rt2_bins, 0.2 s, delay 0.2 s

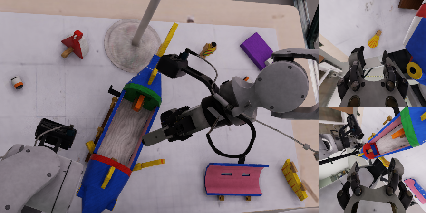R 279 12 190, -17 70 -70, 39 -60 -70, 89. L 192 211 62, -1 0 -100, -36 -93 1, 48. Camera 147 199 852, 26 -28 -92, -8 -96 27

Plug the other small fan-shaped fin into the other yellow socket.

0 128 128 128 128 128 128 65 128 128 128 128 128 128 152
